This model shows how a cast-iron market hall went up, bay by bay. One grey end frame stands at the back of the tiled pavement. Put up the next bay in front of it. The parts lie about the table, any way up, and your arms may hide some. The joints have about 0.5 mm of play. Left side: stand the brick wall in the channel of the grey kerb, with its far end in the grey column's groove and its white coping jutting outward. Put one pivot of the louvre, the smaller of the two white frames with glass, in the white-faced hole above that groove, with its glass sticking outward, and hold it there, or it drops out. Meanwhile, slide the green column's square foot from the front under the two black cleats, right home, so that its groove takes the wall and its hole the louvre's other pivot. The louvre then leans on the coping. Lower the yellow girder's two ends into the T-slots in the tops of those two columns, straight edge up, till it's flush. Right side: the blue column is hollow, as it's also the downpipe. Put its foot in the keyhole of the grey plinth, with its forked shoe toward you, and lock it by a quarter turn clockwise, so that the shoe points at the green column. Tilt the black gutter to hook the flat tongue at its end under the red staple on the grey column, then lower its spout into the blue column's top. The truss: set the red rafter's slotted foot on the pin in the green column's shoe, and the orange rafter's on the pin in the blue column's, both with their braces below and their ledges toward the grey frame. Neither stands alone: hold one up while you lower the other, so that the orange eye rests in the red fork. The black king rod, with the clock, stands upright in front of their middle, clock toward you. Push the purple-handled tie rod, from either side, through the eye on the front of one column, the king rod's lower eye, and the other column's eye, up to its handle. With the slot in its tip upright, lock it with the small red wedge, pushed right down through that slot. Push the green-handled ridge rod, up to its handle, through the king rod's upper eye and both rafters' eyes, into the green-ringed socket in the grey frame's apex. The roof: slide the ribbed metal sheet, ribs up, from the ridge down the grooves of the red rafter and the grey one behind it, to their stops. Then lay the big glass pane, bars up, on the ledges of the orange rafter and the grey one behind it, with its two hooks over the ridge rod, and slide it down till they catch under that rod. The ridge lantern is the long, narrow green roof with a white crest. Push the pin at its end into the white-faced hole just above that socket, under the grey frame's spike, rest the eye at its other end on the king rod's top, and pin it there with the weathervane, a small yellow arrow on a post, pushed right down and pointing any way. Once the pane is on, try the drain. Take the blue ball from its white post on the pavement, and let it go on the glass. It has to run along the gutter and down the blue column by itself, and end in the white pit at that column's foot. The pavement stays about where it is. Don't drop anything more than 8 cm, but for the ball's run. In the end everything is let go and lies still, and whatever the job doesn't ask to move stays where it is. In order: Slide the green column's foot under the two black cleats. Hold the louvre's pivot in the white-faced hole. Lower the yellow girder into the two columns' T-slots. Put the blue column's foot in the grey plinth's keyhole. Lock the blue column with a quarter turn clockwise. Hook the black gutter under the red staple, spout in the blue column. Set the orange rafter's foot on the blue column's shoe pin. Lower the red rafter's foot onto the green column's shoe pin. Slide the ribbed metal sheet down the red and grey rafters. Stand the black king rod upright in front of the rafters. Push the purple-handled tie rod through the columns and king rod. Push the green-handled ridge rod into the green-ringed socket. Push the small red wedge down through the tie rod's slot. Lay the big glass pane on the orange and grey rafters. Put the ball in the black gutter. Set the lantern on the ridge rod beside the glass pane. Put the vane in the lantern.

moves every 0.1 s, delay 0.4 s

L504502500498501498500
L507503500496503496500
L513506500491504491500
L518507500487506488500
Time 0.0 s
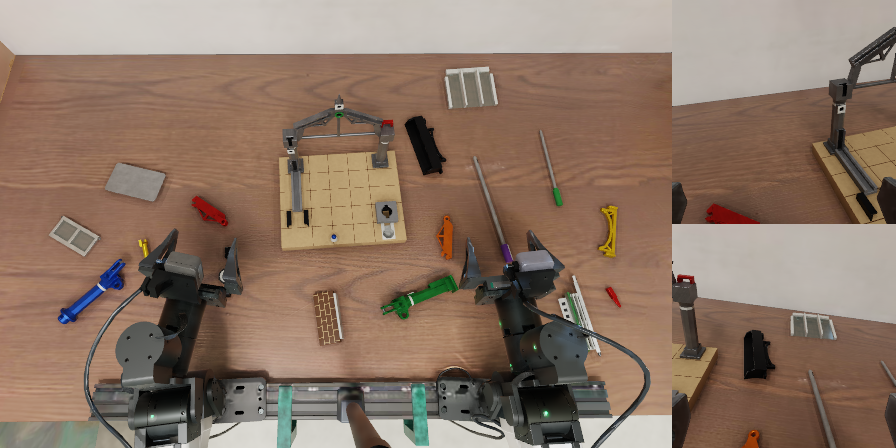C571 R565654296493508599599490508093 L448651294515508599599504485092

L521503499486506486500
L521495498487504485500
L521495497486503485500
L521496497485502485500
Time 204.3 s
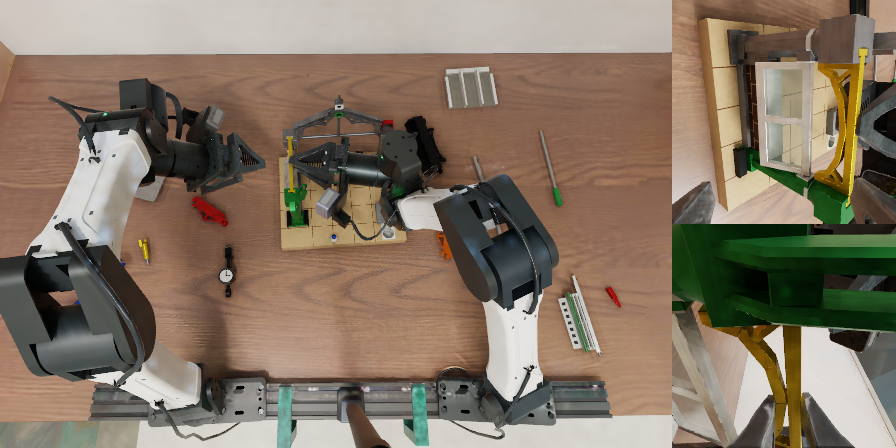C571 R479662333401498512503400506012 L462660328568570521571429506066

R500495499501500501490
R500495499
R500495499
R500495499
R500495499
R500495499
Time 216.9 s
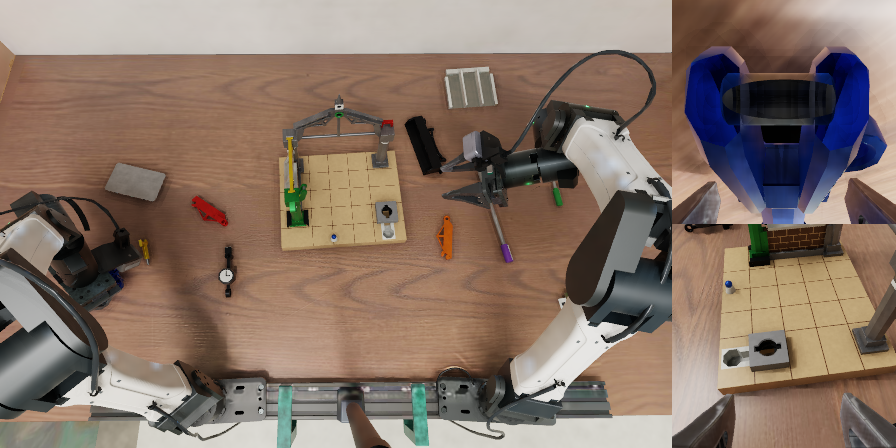C571 R548663323414551504507503600050 L384694278475594475574502433061

R505494506504502501500 L500501502
R505494505503502502500
R505494505503502502500
R505494505503502501500
R505494506504502501500
R505494506504502501500
R505494505503502502500
R505494505503502502500 L499499502500500500460
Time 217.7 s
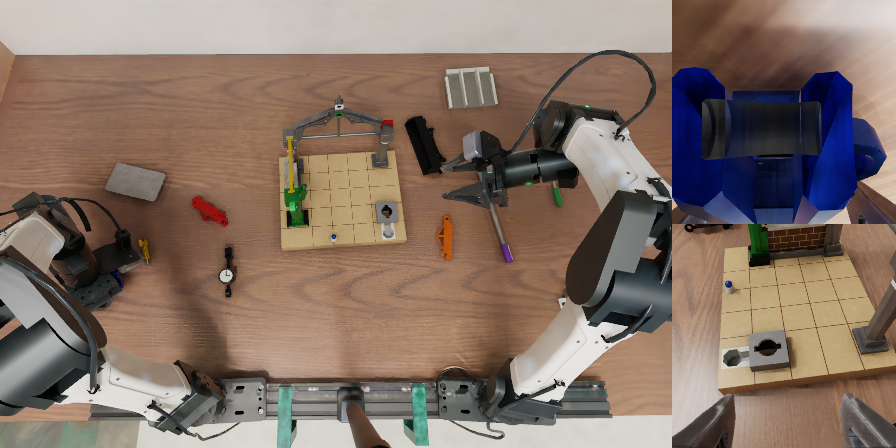C571 R548663323414551504507503600050 L384694278476594475574501433061

R505494505503502501500 L499499502500500501460
R505494506504502501500 L499499502501500501461
R505494506504502502500 L499498502501500501479
R505494505503502502500 L500498501500500501482
R505494505503502502500 L499498501500500501482
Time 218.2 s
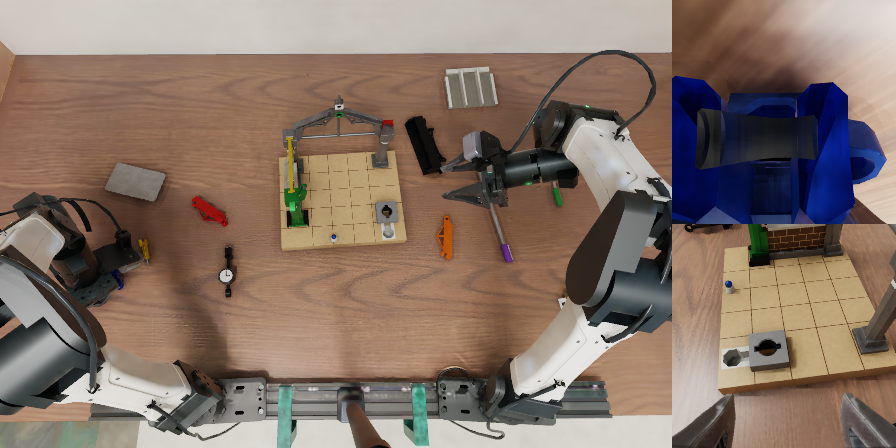C571 R548663323414551504507503600050 L384695278476594475574501433021

R505494506504502501500 L499498501501500501482
R505494506504502501500 L500498502
R505494505503502502500 L500498502
R505494505503502502500 L499498501
R505494505503502501500 L499498501
R505494506504502501500 L500498501
R505494506504502502500 L500498501
R505494505503502502500 L499498501
R505494505503502502500 L499498501
R505494506504502501500 L499498501
R505494506504502501500 L500498501
R505494505503502502500 L500498501
R505494505503502502500 L499498501
R505494505503502501500 L500498501
R505494506504502501500 L500489501
R505494506504502501500 L499480501
R505494505503502502500 L500468504503501503490
R505494505503502502500 L499456509507501507490
R505494505503502502500 L500461513513502514490
R505494506504502501500 L503472514516502518490
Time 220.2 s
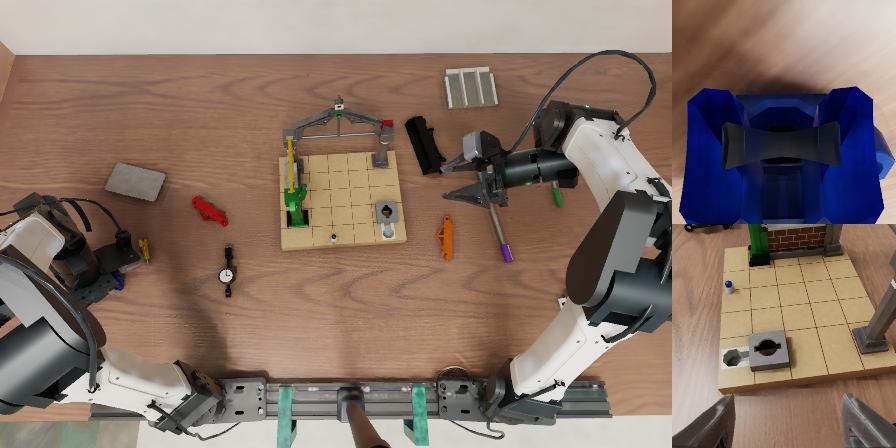C571 R548663323414551504507503600050 L385695277477594473574499433019

R505494506504502501500 L512487507516501518490
R505494505503502502500 L517495498514499517490
R505494505503502502500 L516496495515498517490
R505494506504502501500 L514494495516498518490
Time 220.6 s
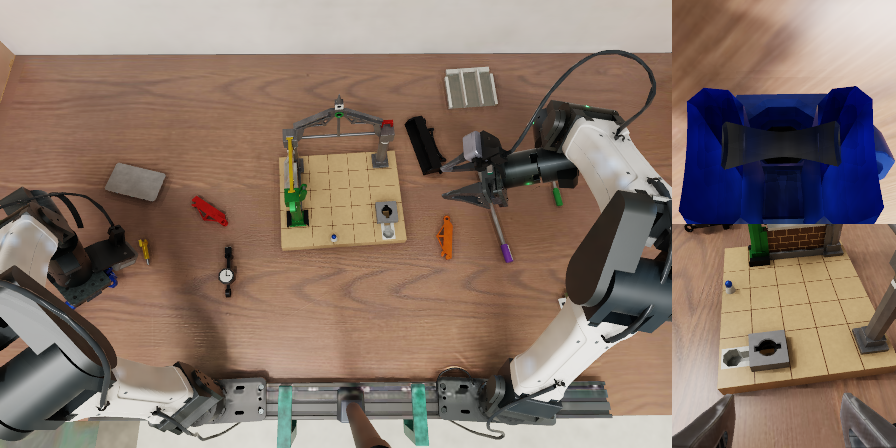C571 R548663324414551504507503600050 L384685280467593485572514432019

R505494506504502501500 L518491500517496515490
R505494505503502502500 L522490505517494513490
R505494505503502502500 L525485514517492509490
R505494505503502502500 L527482518517490505490
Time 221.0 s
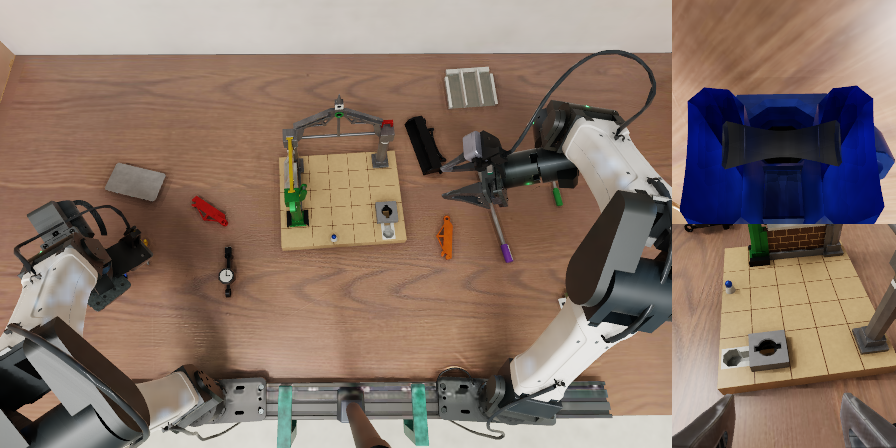C571 R548663324414551504507503600050 L390686281452588503566539436019

R505494506504502501500 L526480519516488504490
R505494506504502501500 L527479518517487502490
R505494505503502502500 L527474521520487502490
R505494505503502502500 L526469524522487503490
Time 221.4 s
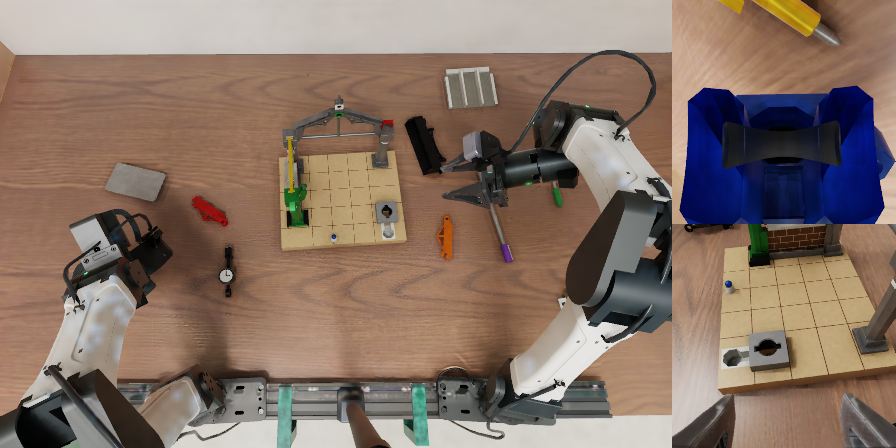C571 R548663324414551504507503600050 L399684286445582516563553443019

R505494506504502502500 L527466525524487502490
R505494506504502501500 L529466523525487501490
R505494505503502501500 L529466521525487500490
R505494505503502502500 L531465519526488498490
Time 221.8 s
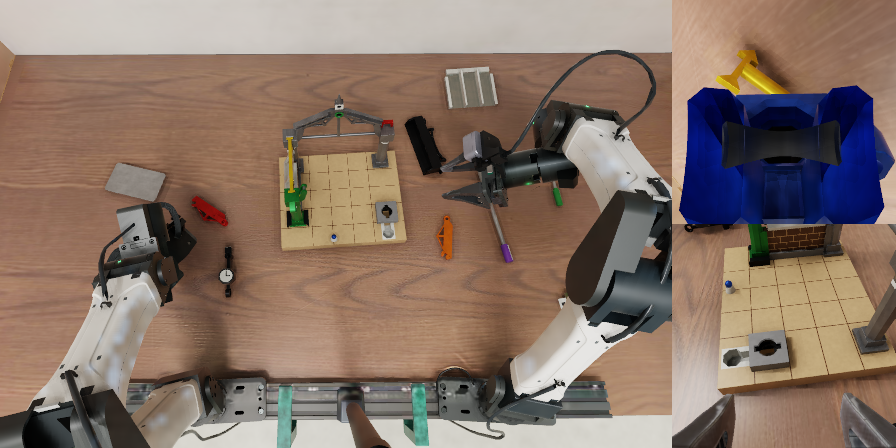C571 R548663324414551504507503600050 L411682290445581521567557453019

R505494505503502502500 L532464517526488497490
R505494506504502501500 L530465515526488497490
R505494506504502501500 L531464513526488496490
R505494505503502502500 L532464510526489494490
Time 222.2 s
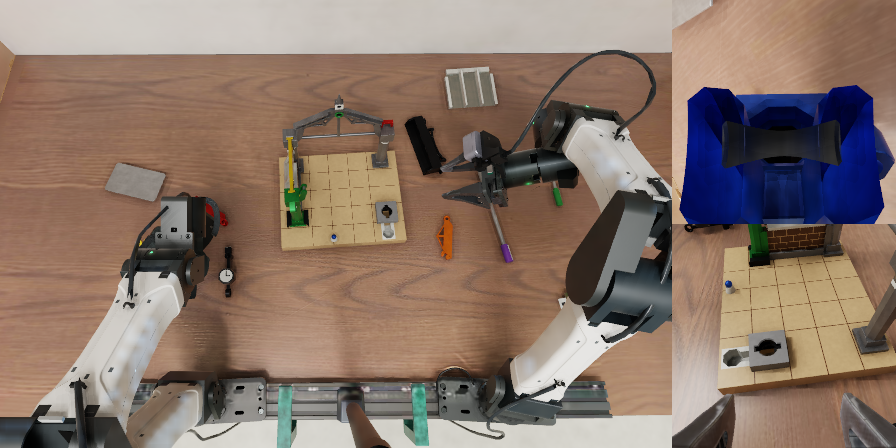C571 R548663324414551504507503600050 L423677296446578531570563466019

R505494505503502502500 L529465509526490494490
R505494506503502501500 L530463507527490492490
R505494506504502501500 L532463504526491491490
R505494506504502501500 L528465504525491491490
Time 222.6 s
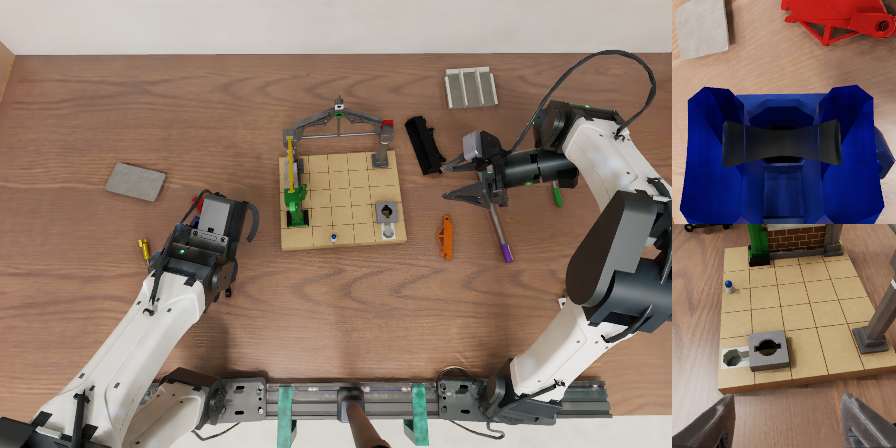C571 R548663324414551504507503600050 L435672298448575541575563480019

R505494505503502502500 L528464503525491489490
R505494505503502502500 L530463500526492487490
R505494505503502502500 L526465501524493488490
R505494506504502501500 L526464499524493486490
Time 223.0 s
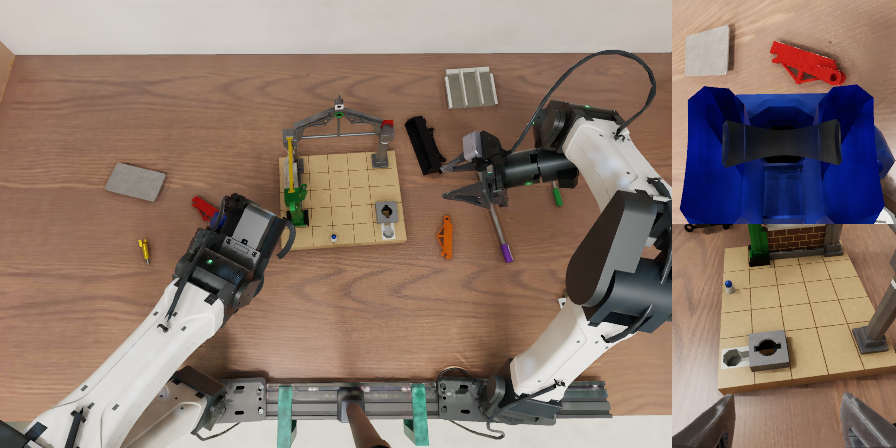C571 R548663324414551504507503600050 L447667298453571552580559493019

R505494506504502501500 L528463495524493485490
R505494505503502502500 L523466496521494487490
R505494505503502502500 L524464495522494484490
R505494506503502501500 L526462492523495482490
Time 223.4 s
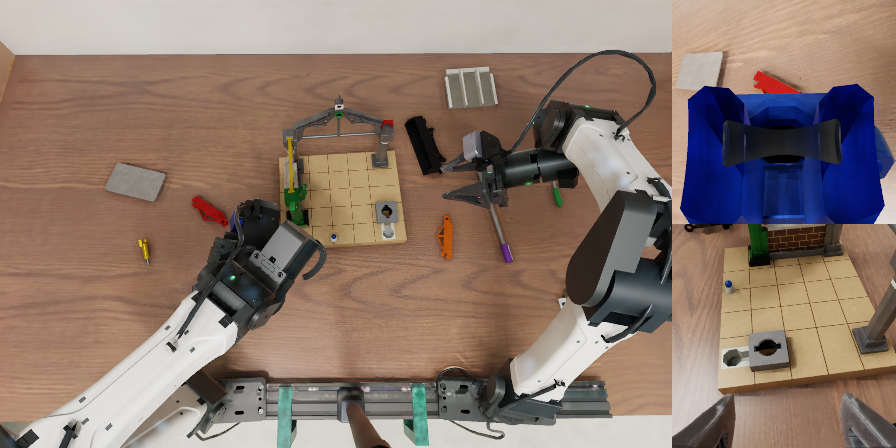C571 R548663324414551504507503600050 L457662297458567561586551503019

R505494506504502501500 L521465495521495484490
R505494506504502501500 L524467501520495483490
R505494505503502502500 L530469505519497484490
R505494505503502502500 L525473505516498487490
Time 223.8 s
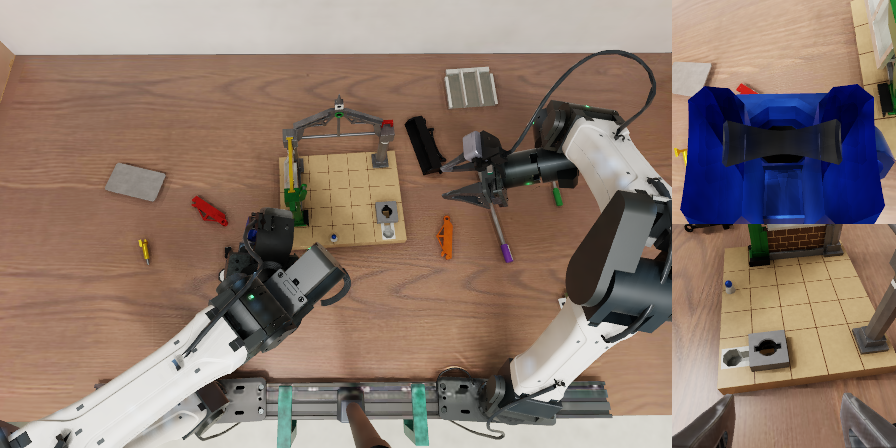C571 R548663324414551504507503600050 L467657293467563570592539508019

R505494505503502502500 L526479513514498491490
R505494506504502501500 L529483520513498493490
R505494506504502501500 L536485524513500495490
R505494505503502502500 L524485516510500498490
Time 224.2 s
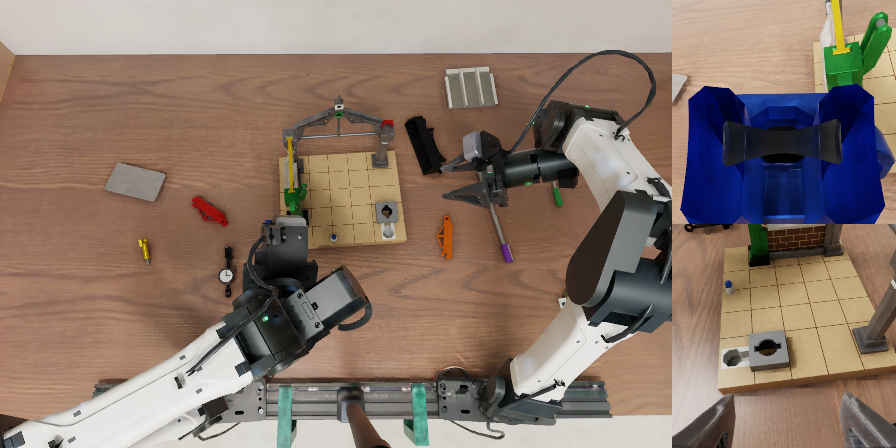C571 R548663324414551504507503600050 L476652292476559577597523513019

R505494505503502502500 L523485516510501499490
R505494506504502501500 L529485519511501498490
R505494506504502501500 L535486523511502499490
R505494505503502502500 L524487516509501501490
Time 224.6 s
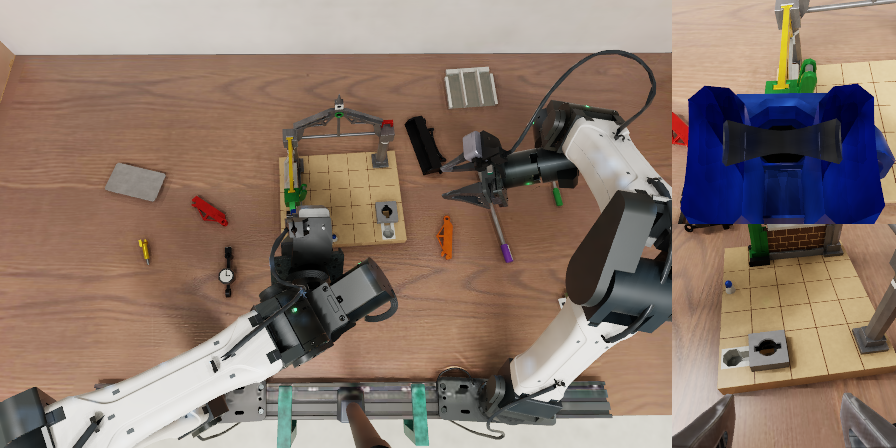C571 R548663324414551504507503600050 L486653298480555581598514514019

R505494505503502502500 L524488516509501501490
R505494505503502502500 L529488519511500499490
R505494506504502501500 L535490522512501498490
R505494506504502501500 L524490515509500500490
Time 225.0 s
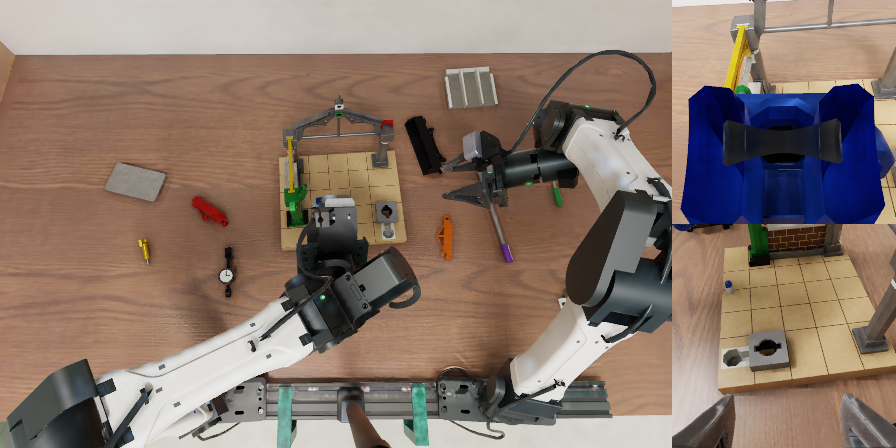C571 R548663324414551504507503600050 L496654304485551585599510512019

R505494505503502502500 L523492514509500501490
R505494505503502502500 L529492518511500499490
R505494506503502501500 L535495521511500498490
R505494506504502501500 L523495514508499501490
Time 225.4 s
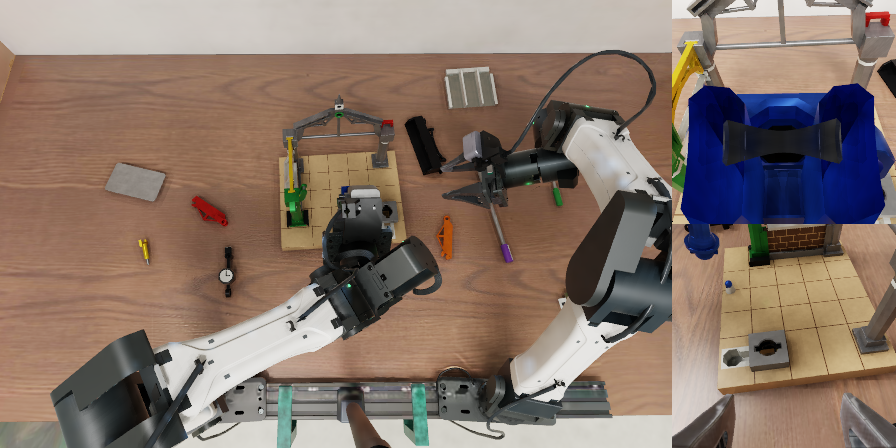C571 R548663324414551504507503600050 L506657310489547588599506510019

R505494506504502501500 L520495512508499501490
R505494505503502502500 L520493512510499499490
R505494505503502502500 L521495512510499499490
R505494505503502502500 L517497509508498501490
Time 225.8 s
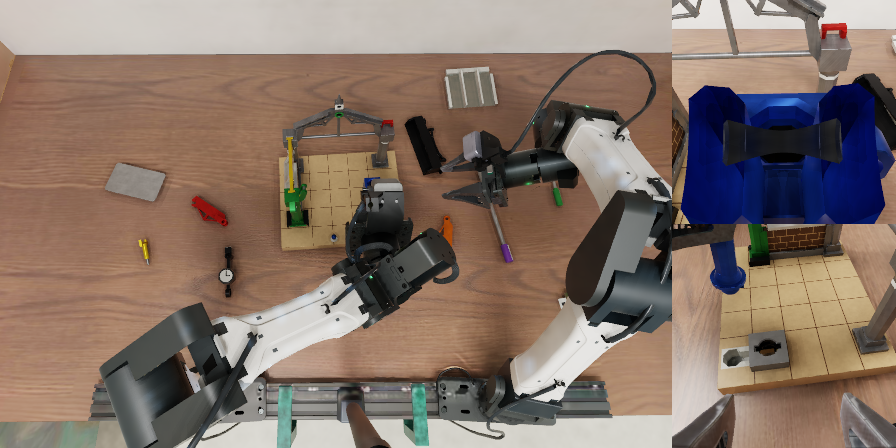C571 R548663324414551504507503600050 L516660316492541591600502508019

R505494506504502501500 L512494506506498501490
R505494506504502501500 L509493504506498500490
R505494505503502502500 L507492503506498499490
R505494505503502502500 L506494502505498500490
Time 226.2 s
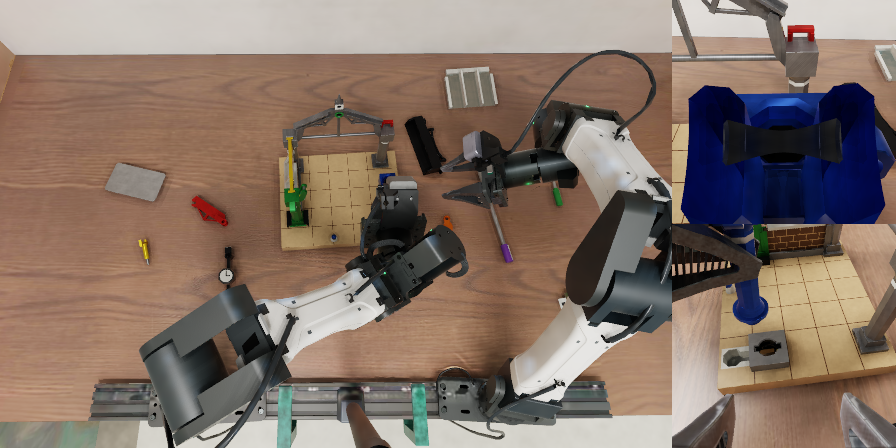C571 R548663324414551504507503600050 L522664320494536593600499506019

R505494506503502502500 L504496501504498500490
R505494506504502501500 L503495500504497500490
R505494506504502501500 L503495500504497499490
R505494506503502502500 L502497500504497499490
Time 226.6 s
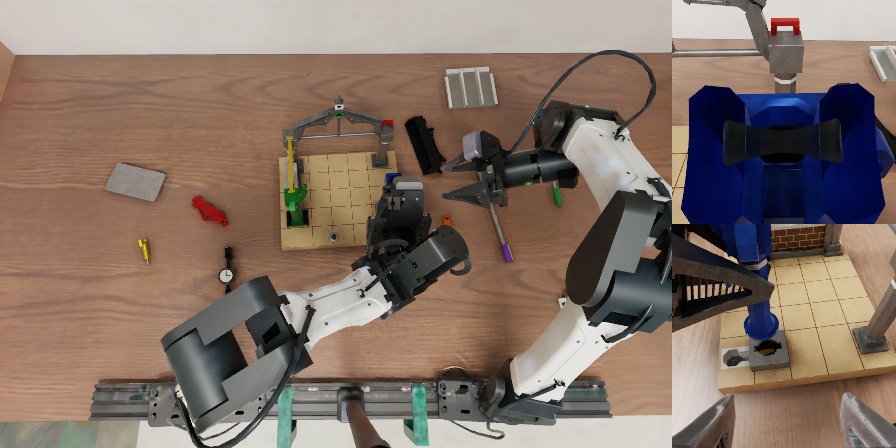C571 R548663324414551504507503600050 L524666322495534594600499506019

R505494505503502502500 L502494499504497499490
R505494506504502501500 L501492499504497500490
R505494506504502501500 L501491499504497500490
R505494505503502502500 L501491499504497499490
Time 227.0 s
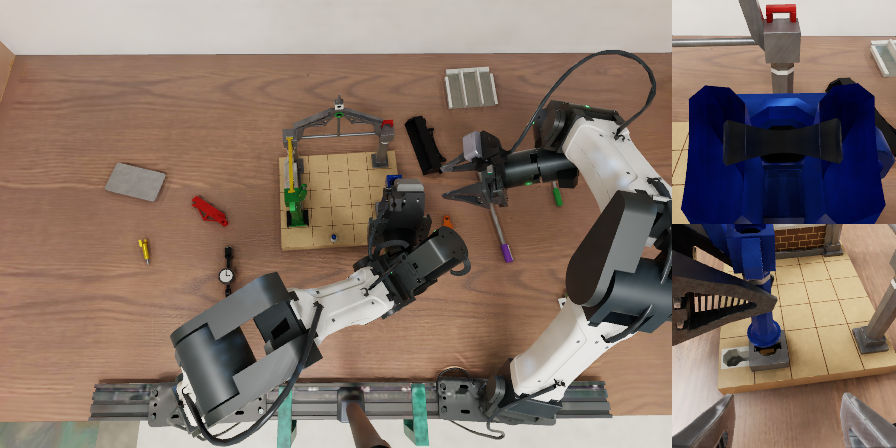C571 R548663324414551504507503600050 L525668322495534594600499506019

R505494505503502502500 L501490499504498499490
R505494506503502501500 L501490498504498499490
R505494506504502501500 L500491498503498500490
R505494506504502501500 L499492498503497501490
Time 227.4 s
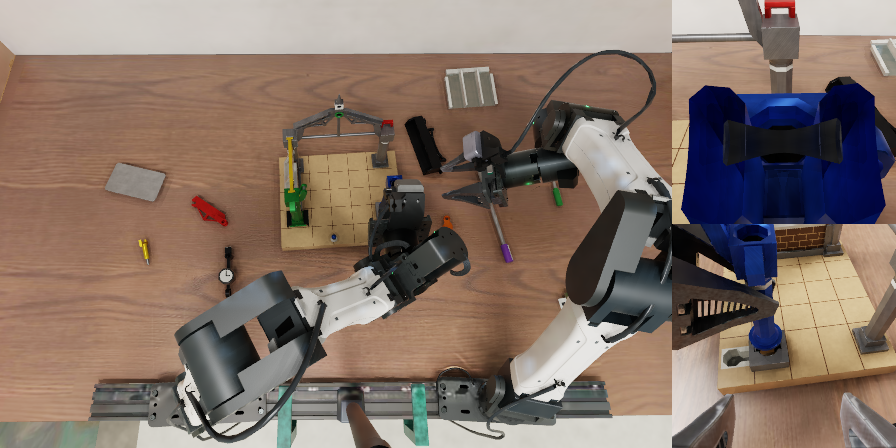C571 R548663324414551504507503600050 L525669322495534594600499506019

R505494505503502502500 L500491498503498501490
R505494505503502502500 L500491498503498500490
R505494505503502502500 L500491498503498500490
R505494506504502501500 L500492498503497500490
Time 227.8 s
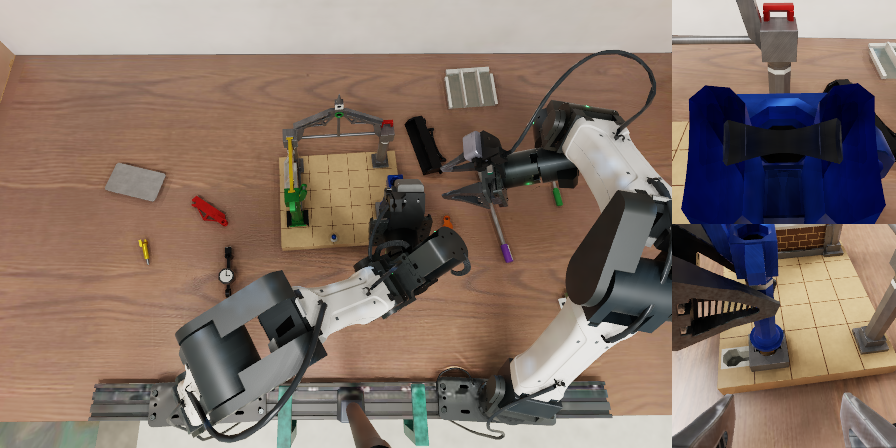C571 R548663324414551504507503600050 L525668322495533594600498506019

R505494506504502501500 L500492498503498500490
R505494505503502502500 L500491498503497500490
R505494505503502502500 L500491498503497500490
R505494506503502501500 L500491498503497500490
R505494506504502501500 L500491498503498500490
R505494506504502502500 L500491498504498500490
R505494505503502502500 L500491498504497500490
R505494505503502502500 L500492498503497500490
R505494506504502501500 L499492497503497501490
R505494506504502501500 L499492497503498501490
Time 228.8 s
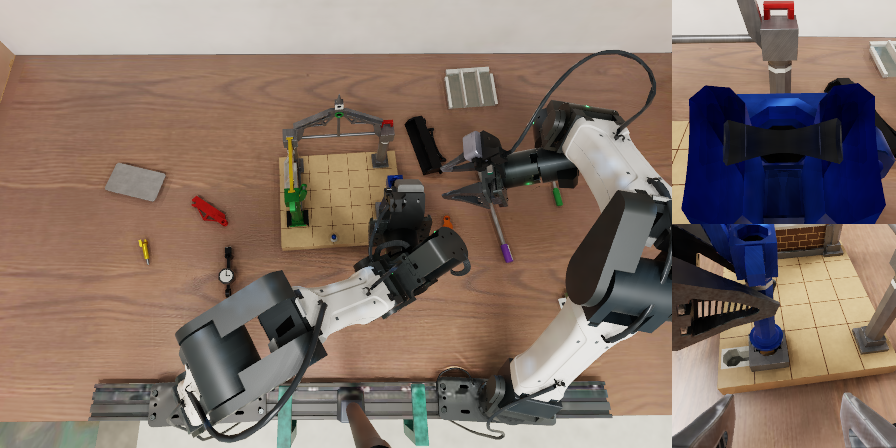C571 R548663324414551504507503600050 L525668322495533594600498506019

R505494505503502502500 L500492498503498500490
R505494505503502502500 L500492498503498500490
R505494506503502502500 L500492498503498500490
R505494506504502501500 L500492498503498500490
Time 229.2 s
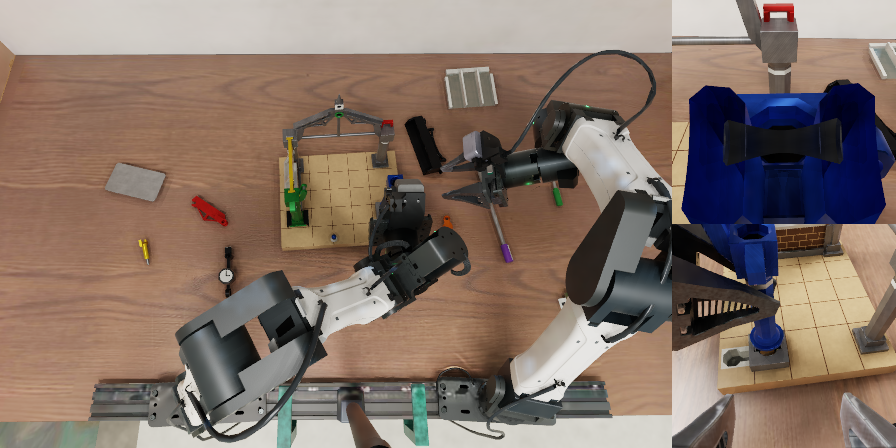C571 R548663324414551504507503600050 L525668322495533594600498506019

R505494506504502501500 L500492498503498500490
R505494505503502502500 L500492498503498500490
R505494505503502502500 L500492498503498500490
R505494506504502501500 L500493498
R505494506504502501500 L500494499
R505494505503502502500 L500495500
R505494505503502502500 L500496500
R505494505503502502500 L500496500
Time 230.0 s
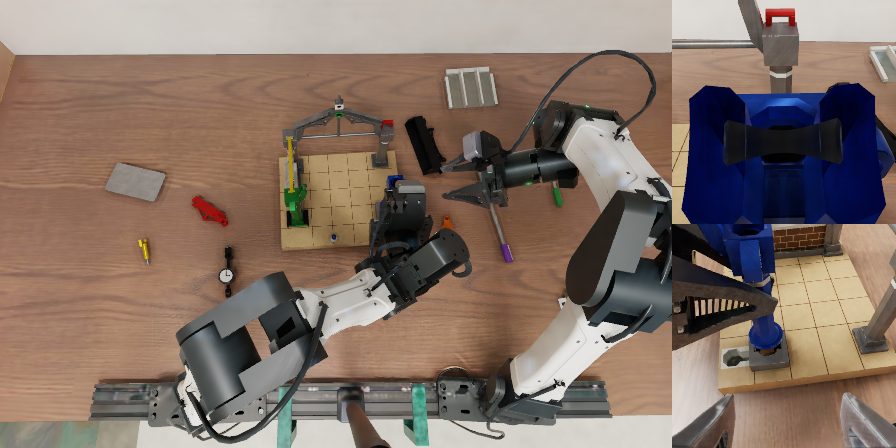C571 R548663324414551504507503600050 L525668322494532595600499507019

R505494506504502501500 L501496500
R505494506504502501500 L500496500
R505494505503502502500 L500496500
R505494505503502502500 L500496500
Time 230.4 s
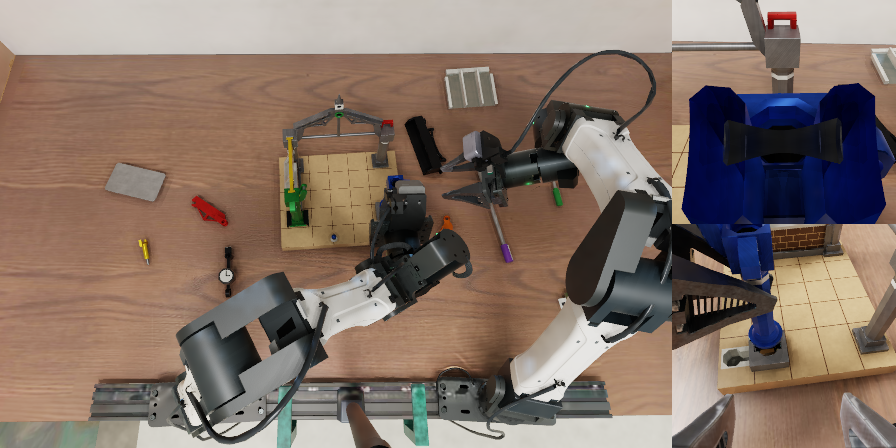C571 R548663324414551504507503600050 L525667322493531595600499507019

R505494506503502502500 L500496500
R505494506504502501500 L500496500
R505494506504502501500 L501496500
R505494505503502502500 L501496500
R505494505503502502500 L501497500
R505494506504502501500 L501497500
R505494506504502501500 L501497500
R505494505503502502500 L501497500
R505494505503502502500 L501497500
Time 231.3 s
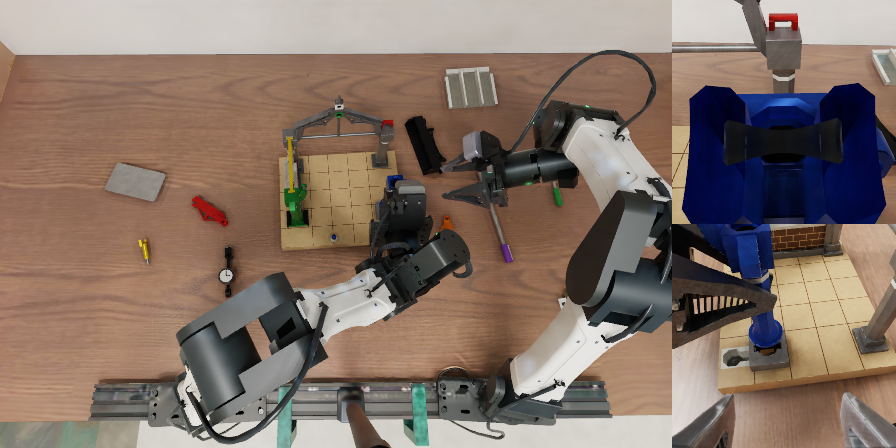C571 R548663324414551504507503600050 L525667322493531595600499508019

R505494505503502502500 L501497500
R505494506504502502500 L501497500
R505494506504502501500 L501497500
R505494506504502501500 L501497500
R505494505503502502500 L501497500
R505494505503502502500 L501497500
R505494505503502502500 L501497500
R505494506504502502500 L501497500
R505494506504502501500 L500497501
R505494506503502501500 L500497501
R505494505503502502500 L500498501
R505494505503502502500 L500498501
R505494506504502501500 L500497501
R505494506504502501500 L500497501
R505494505503502502500 L500498501
R505494505503502502500 L500498501
R505494506504502502500 L500498501
R505494506504502501500 L500501501
R505494505503502502500 L500504501
R505494505503502502500 L499507502
R505494506503502502500 L498509501
R505494506504502501500 L497511500
R505494506504502501500 L497512500498499503490
R505494505503502502500 L497512500498499503490
R505494505503502502500 L497512500498499503490
R505494506504502502500 L498511500
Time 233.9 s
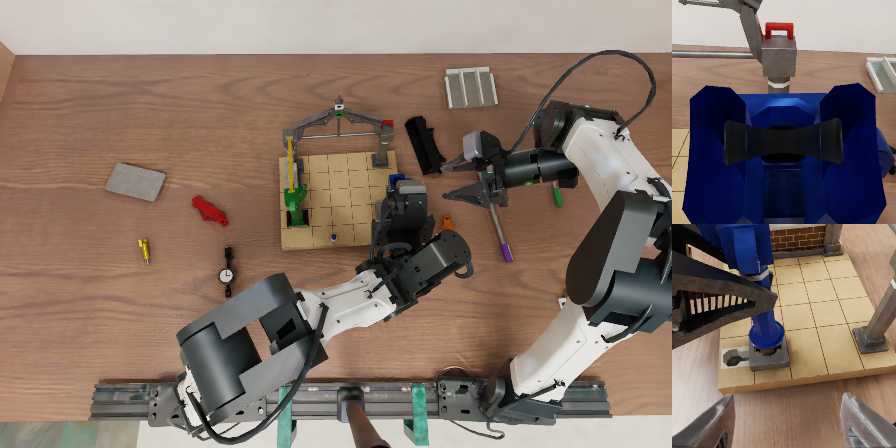C571 R548663324414551504507503600050 L526666322494529595600496508019

R505494506504502501500 L498511501
R505494505503502502500 L498511501
R505494505503502502500 L498510501
R505494506503502502500 L498510501
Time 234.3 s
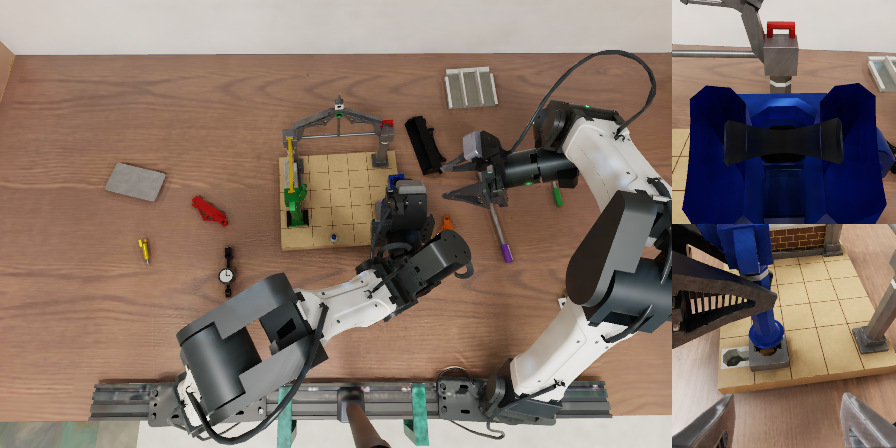C571 R548663324414551504507503600050 L525666322493529595600497508019

R505494506504502501500 L498511501
R505494506504502501500 L499511500
R505494505503502502500 L499511500
R505494505503502502500 L498510501
R505494506504502502500 L498510501
R505494506504502501500 L498511501
R505494505503502502500 L498513500498500502490
R505494505503502502500 L498516500497500503490
R505494506504502502500 L498513501498500502490
R505494506504502501500 L498510501
R505494505503502502500 L499510500
R505494505503502502500 L499510500
R505494506504502502500 L499510500
R505494506504502501500 L498510501
R505494505503502502500 L498510501
R505494505503502502500 L499510500
R505494506504502502500 L499510500
R505494506504502501500 L499510501
R505494505503502502500 L498510501
R505494505503502502500 L499510501
R505494506504502501500 L499510500
R505494506504502501500 L499510500
R505494505503502502500 L499510501
R505494505503502502500 L498513501
R505494505503502502500 L498516501498500503490
R505494506504502502500 L498517500497500503490
R505494506504502501500 L498514500498500502490
R505494506503502502500 L499508500
R505494505503502502500 L499508500
R505494506504502501500 L498508500
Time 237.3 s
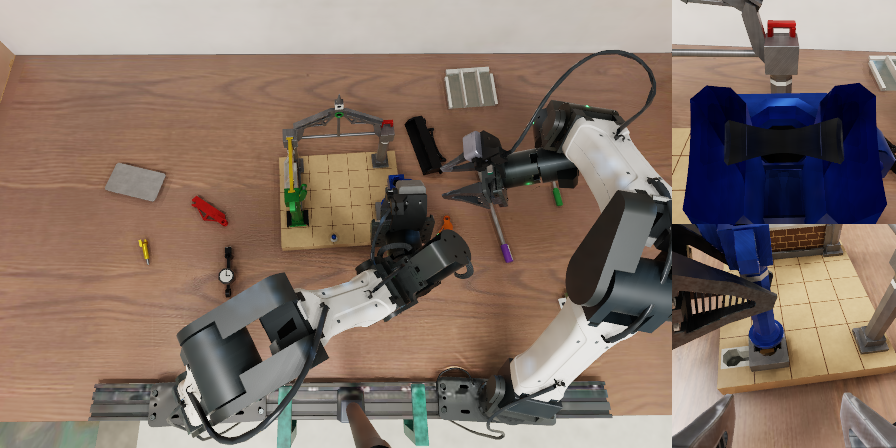C571 R548663324414551504507503600050 L525667322493530595600497508019

R505494506504502502500 L498508501
R505494505503502502500 L498508501
R505494505503502502500 L499508501
R505494506504502501500 L499508500
R505494506504502501500 L499508500
R505494505503502502500 L498508501
R505494505503502502500 L498508501
R505494505503502502500 L499508501
R505494506504502501500 L499508500
R505494506504502501500 L499508500
R505494505503502502500 L499508500
R505494505503502502500 L498511501
R505494505503502502500 L498514501498500502490
R505494506504502501500 L498516500497500503490
R505494506504502501500 L499512500498500502490
R505494505503502502500 L499507500499500501490
R505494505503502502500 L499507501
R505494506503502502500 L498507501
R505494506504502501500 L498507501
R505494506504502501500 L498507500
R505494505503502502500 L499507500
R505494505503502502500 L499507501
R505494506504502502500 L498507501
R505494506504502502500 L498507501
R505494505503502502500 L499507501
R505494505503502502500 L499507500
R505494506504502501500 L499507500
R505494506504502502500 L498507501
R505494505503502502500 L498507501
R505494505503502502500 L499510501
R505494506504502502500 L499513500
R505494506504502502500 L499517500
R505494506503502502500 L498521500
R505494505503502502500 L498521500498500503490
R505494506504502501500 L497522499498500503490
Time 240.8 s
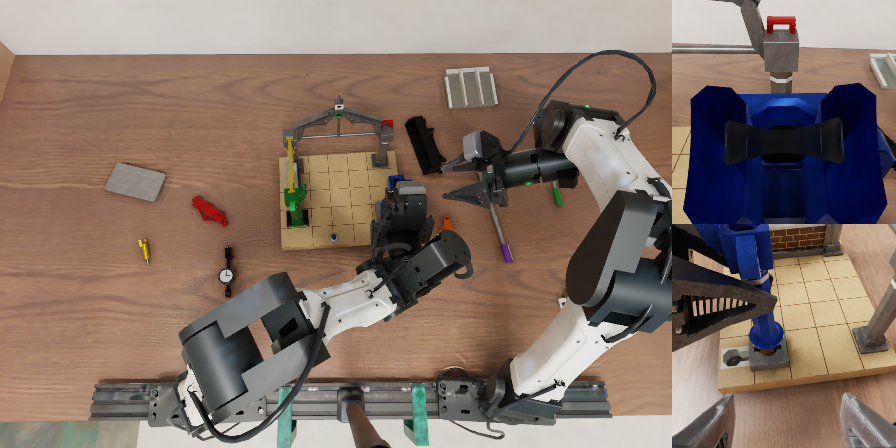C571 R548663324414551504507503600050 L525667322493529595600497508019

R505494506504502501500 L497522499498500503490
R505494505503502502500 L496522499497500503490
R505494505503502502500 L495521498497500504490
R505494505503502502500 L495518498497500503490
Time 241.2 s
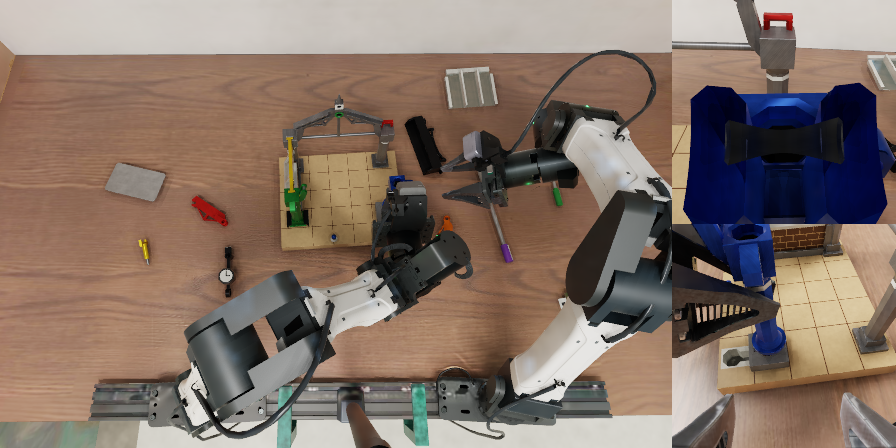C571 R548663324414551504507503600050 L526668323494529596600495508019

R505494506504502501500 L495518498497500503490
R505494506504502502500 L495518498497500503490
R505494505503502502500 L495518498497500503490
R505494505503502502500 L495518498497500503490
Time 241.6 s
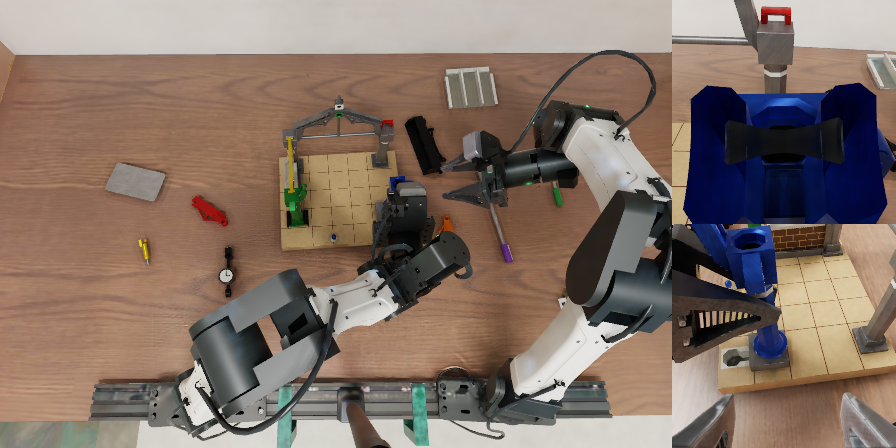C571 R548663324414551504507503600050 L526669323494529596600495508019

R505494506504502501500 L495516498498500503490
R505494506504502501500 L496514498498501503490
R505494505503502502500 L496513498498501503490
R505494505503502502500 L497513498497501504490
R505494505503502502500 L497513498497501504490
R505494506504502501500 L497513498497501504490
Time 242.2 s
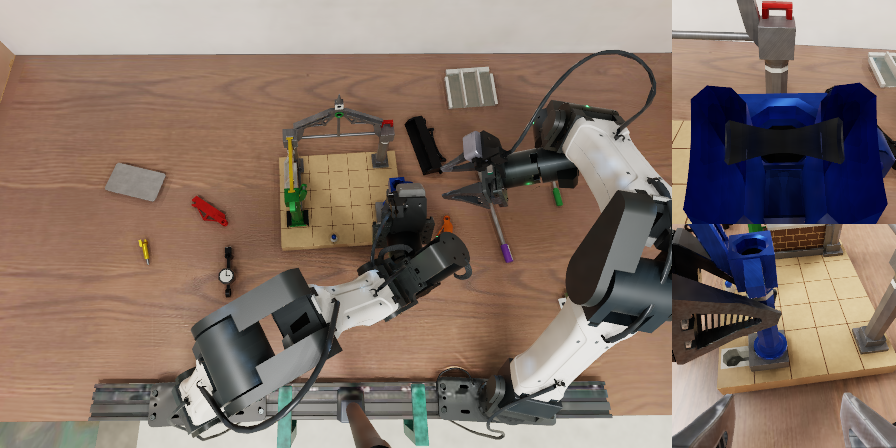C571 R548663324414551504507503600050 L526670323493528596600495508019

R505494506504502501500 L497513498497501504490
R505494505503502502500 L497513497497501504490
R505494505503502502500 L498513497497501504490
R505494505503502502500 L497513498497501504490
R505494506504502501500 L497513498497501504490
R505494506504502501500 L497504498497501504490
R505494505503502502500 L496494498497501504490
R505494505503502502500 L498494497497502505490
R505494506503502502500 L502495497498504504490
R505494506504502501500 L503493498499503503490
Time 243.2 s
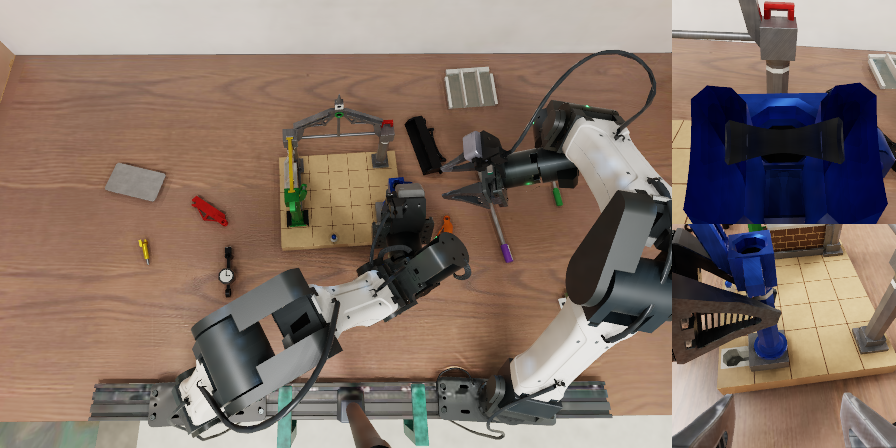C571 R548663324414551504507503600050 L526670323493528596599494509019

R505494506504502501500 L500494499499501503490
R505494505503502502500 L498494501500500500490
R505494505503502502500 L497494503501499497490
R505494506504502502500 L499494503501500496490
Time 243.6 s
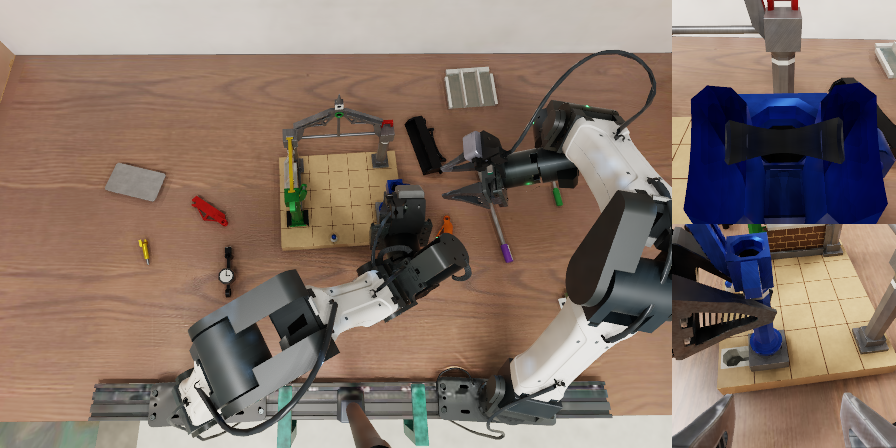C571 R548663324414551504507503600050 L525671322492531595600500508019

R505494506504502501500 L502494503501500494490
R505494505503502502500 L502496500500501496490
R505494505503502502500 L503498498499502499490
R505494505504502502500 L501499498499502502490
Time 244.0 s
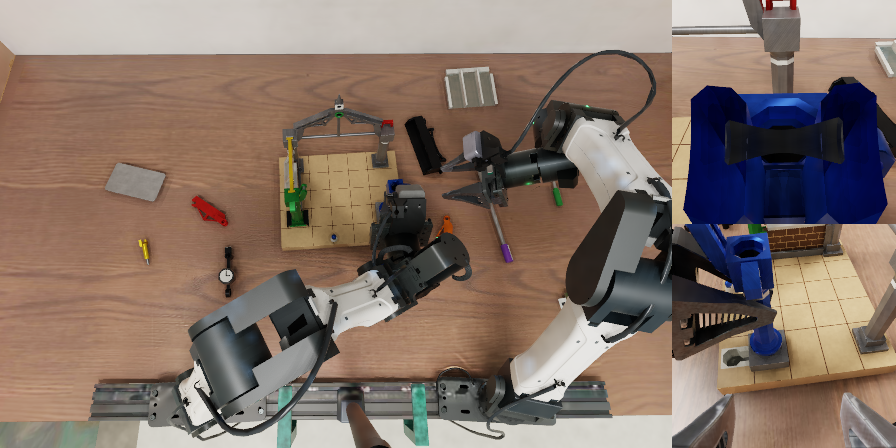C571 R548663324414551504507503600050 L525671322492531595600499508019

R505494506504502502500 L498499498499501504490
R505494505503502502500 L497499501499501504490
R505494505503502502500 L497498503500500502490
R505494506504502501500 L499497503500501499490
R505494506504502502500 L502498503500501497490
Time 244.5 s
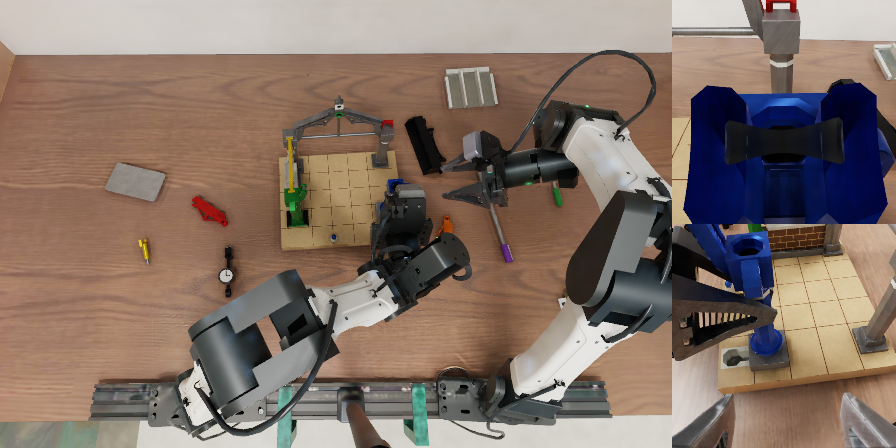C571 R548663324414551504507503600050 L525671322492531595600499508019

R505494505503502502500 L502499500500501496490
R505494505503502502500 L503501498500501496490
R505494506504502502500 L501502498500500498490
R505494506504502501500 L498503498499500500490
R505494506503502502500 L497502501499500501490
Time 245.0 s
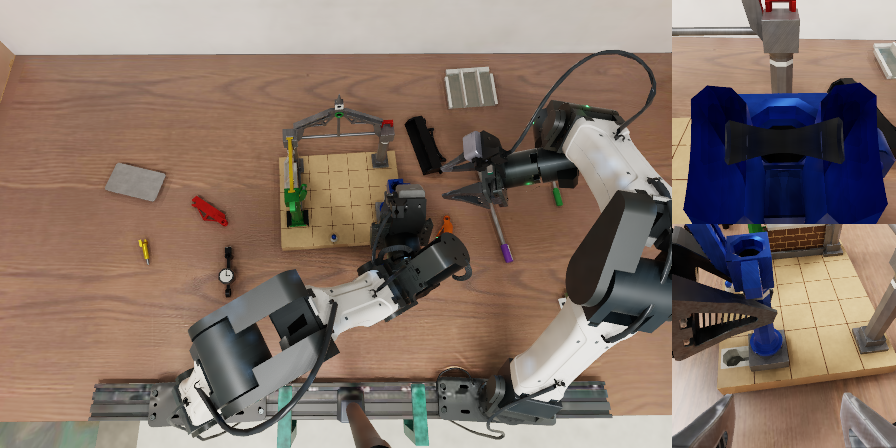C571 R548663324414551504507503600050 L525670322492531595600499508019

R505494505503502502500 L496502503500500502490
R505494506504502502500 L499501503500501502490
R505494506504502501500 L501501502500502502490
R505494505503502502500 L500502501
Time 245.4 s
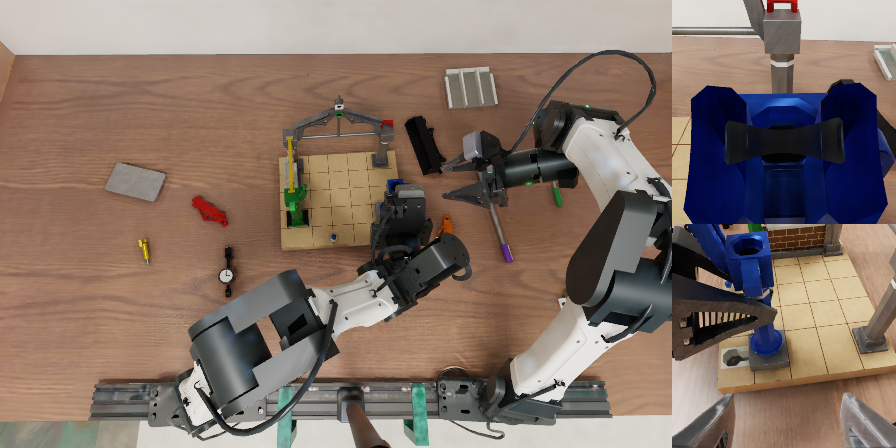C571 R548663324414551504507503600050 L525671322492531595600498509019

R505494505503502502500 L499504499499501501490
R505494506504502501500 L499505499
R505494506504502501500 L499504499
R505494505503502502500 L499504499
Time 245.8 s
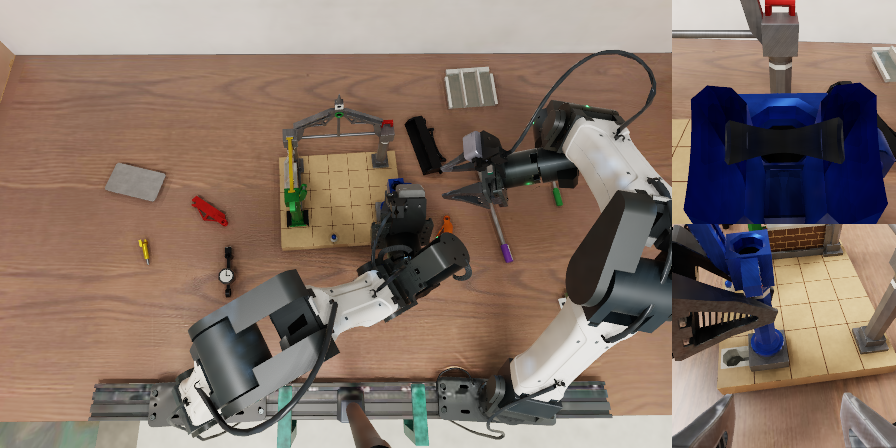C571 R548663324414551504507503600050 L526670322493530595600498508019

R505494505503502502500 L499504499
R505494505503502502500 L499504499
R505494506504502501500 L499504499
R505494506504502501500 L499504500
R505494505503502502500 L500503500
R505494505503502502500
R505494505503502502500
R505494506504502502500
